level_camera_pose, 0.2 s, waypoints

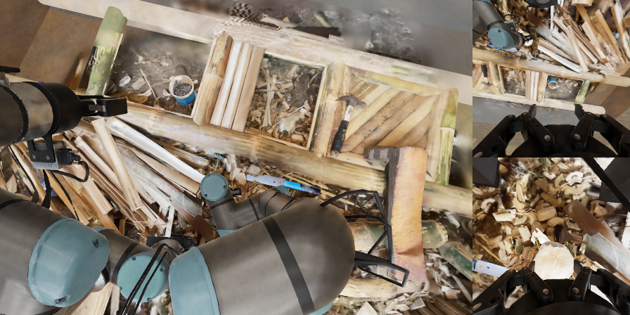R -73 981 79, 0 100 0, -100 0 -9, 83. L -278 461 225, 6 87 50, -100 2 8, 87. Camera 1068, -2 97 23, 100 2 0
R482745270500600500400500491083 L430615306506587550400502508087

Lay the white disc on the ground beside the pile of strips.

R480760265500600500400500491043
